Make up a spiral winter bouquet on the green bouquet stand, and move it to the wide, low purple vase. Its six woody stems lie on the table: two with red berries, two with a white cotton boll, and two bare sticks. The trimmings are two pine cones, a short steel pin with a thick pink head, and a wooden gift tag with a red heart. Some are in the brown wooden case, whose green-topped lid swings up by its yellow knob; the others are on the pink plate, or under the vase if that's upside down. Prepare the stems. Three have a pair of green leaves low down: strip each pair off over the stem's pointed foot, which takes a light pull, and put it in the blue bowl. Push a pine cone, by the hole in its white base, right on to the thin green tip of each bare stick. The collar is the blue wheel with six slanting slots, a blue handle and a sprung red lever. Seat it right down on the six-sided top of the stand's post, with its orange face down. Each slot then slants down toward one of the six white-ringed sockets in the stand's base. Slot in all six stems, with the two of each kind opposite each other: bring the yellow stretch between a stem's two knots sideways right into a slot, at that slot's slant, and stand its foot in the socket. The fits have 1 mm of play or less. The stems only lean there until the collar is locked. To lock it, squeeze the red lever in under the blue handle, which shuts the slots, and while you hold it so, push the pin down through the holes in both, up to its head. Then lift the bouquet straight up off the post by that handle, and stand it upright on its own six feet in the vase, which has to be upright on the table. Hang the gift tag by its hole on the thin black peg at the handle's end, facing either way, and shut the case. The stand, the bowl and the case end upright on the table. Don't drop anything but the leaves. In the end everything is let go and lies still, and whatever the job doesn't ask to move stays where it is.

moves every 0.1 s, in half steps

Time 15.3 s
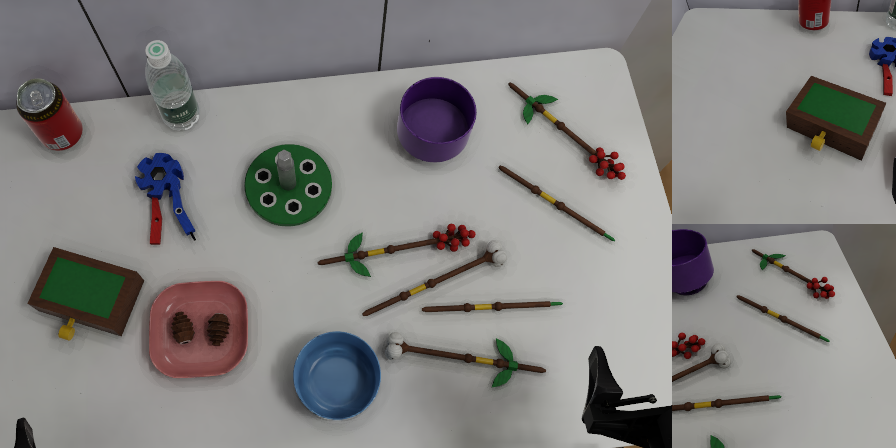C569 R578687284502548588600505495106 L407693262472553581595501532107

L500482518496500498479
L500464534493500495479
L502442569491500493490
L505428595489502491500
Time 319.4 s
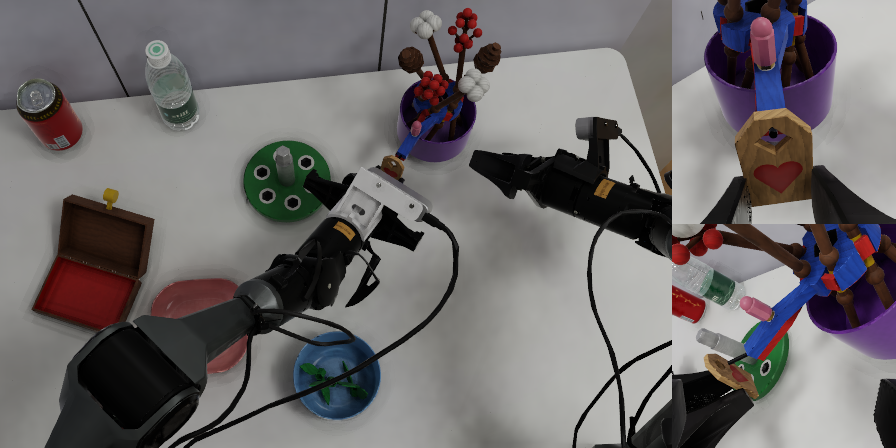C569 R547716352423535553557576533085 L517728351546547575585503447029

L498504502
hold
hold
hold
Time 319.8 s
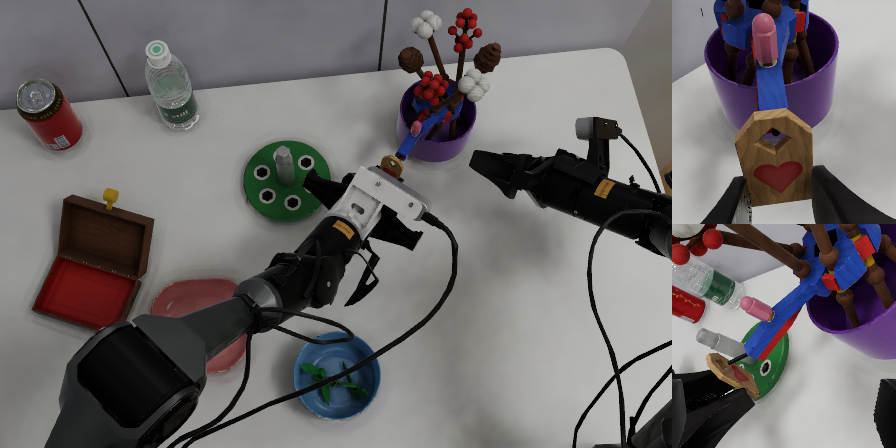C569 R547716352423535553557576533085 L517728351546548575584503447029

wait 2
L502500502
L504502502
L505504505500502498500
L507506507
L507508509
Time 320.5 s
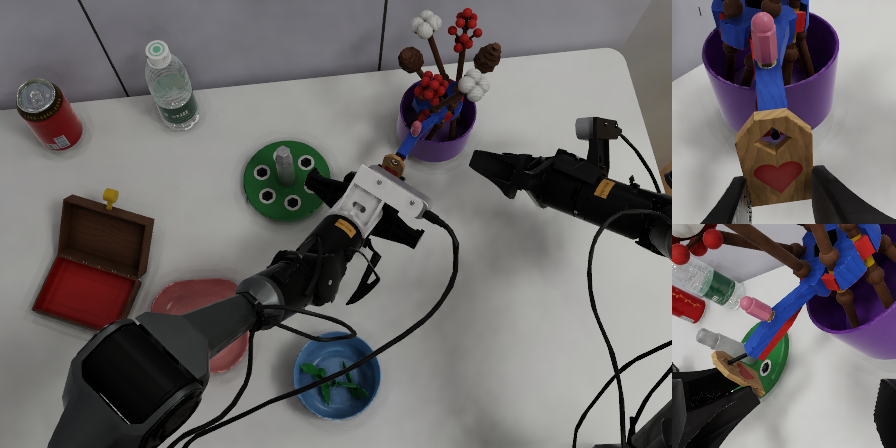C569 R547716352423535553557576533085 L517729352546548575584502446029

L509508509
L509508507
L509506507
L507506505
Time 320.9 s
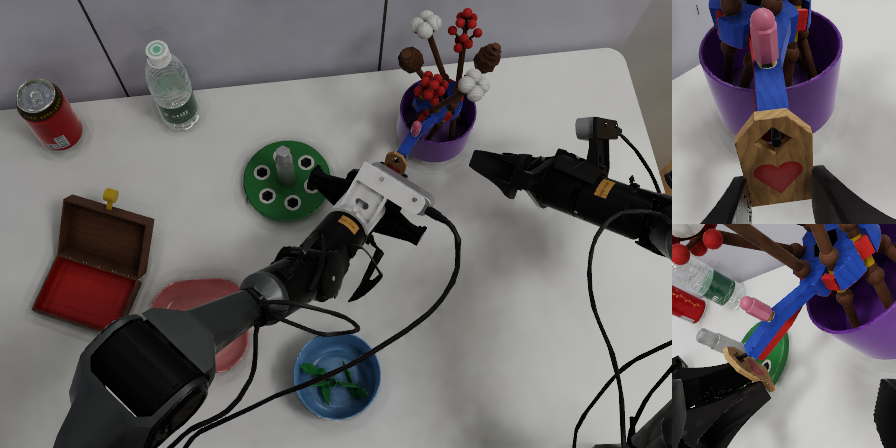C569 R547716352423535553557576533085 L518731353546548575584502446029

L505504505
L504502502
hold
hold
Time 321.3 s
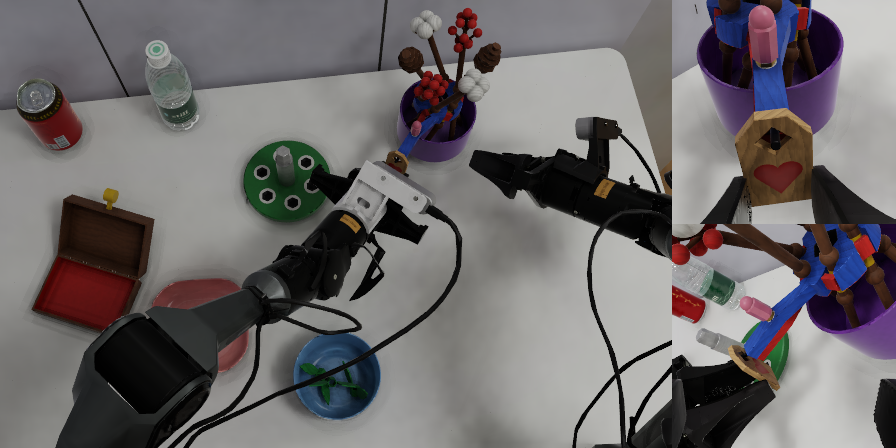C569 R547716352423535553557576533085 L519731354546548575584502446029

hold
L502500500500502500518
L500500500500502500518
L500500500500502498509
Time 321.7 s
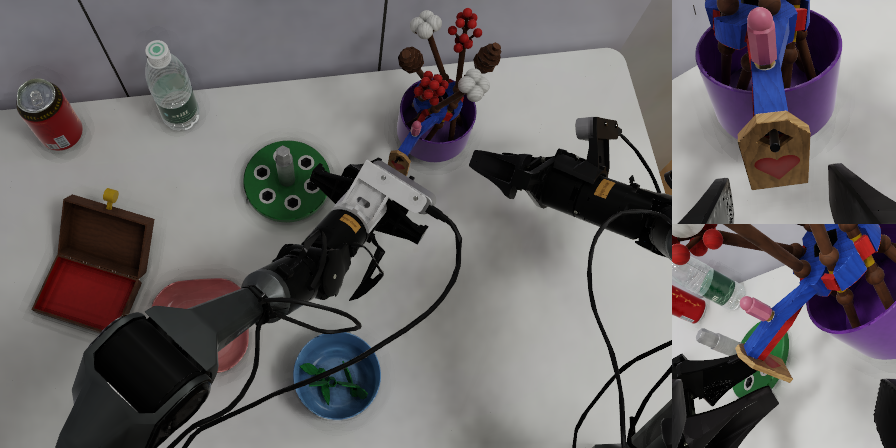C569 R547716352423535553557576533085 L519731354547548574584502446046

hold
hold
hold
hold
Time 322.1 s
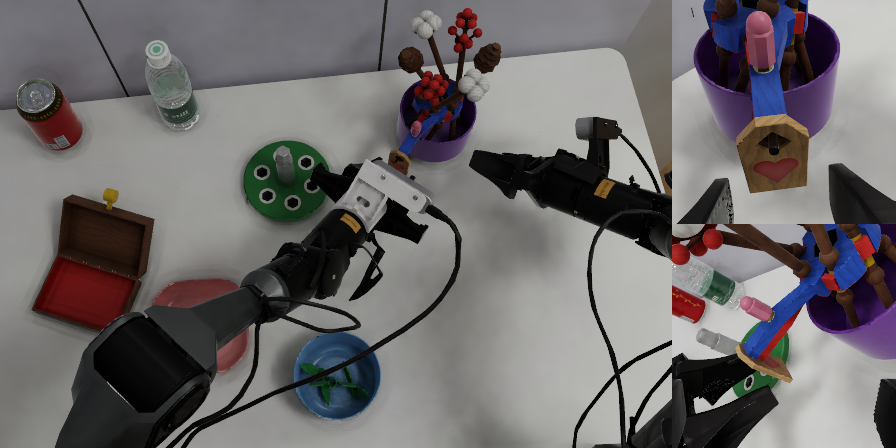C569 R547716352423535553557576533085 L519731354547548574584501445046

hold
hold
hold
L493494489
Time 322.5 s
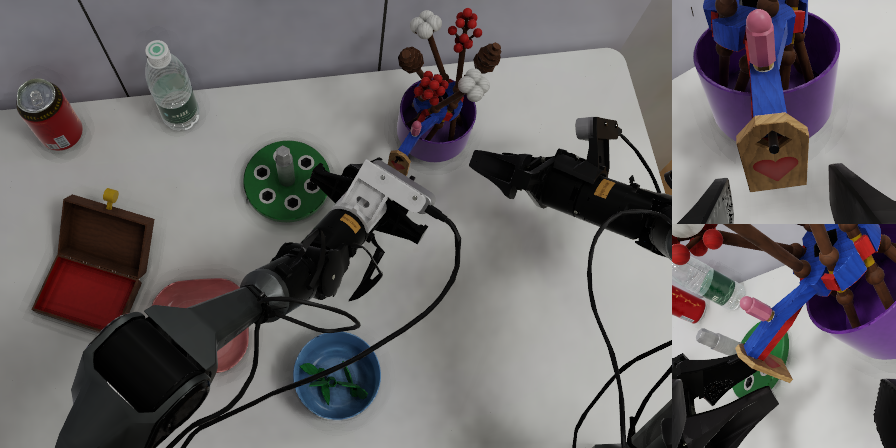C569 R547716352423535553557576533085 L519731354548548574584501445046

L488484480
L477472473
L469456470502498498500
L453448490500496500495
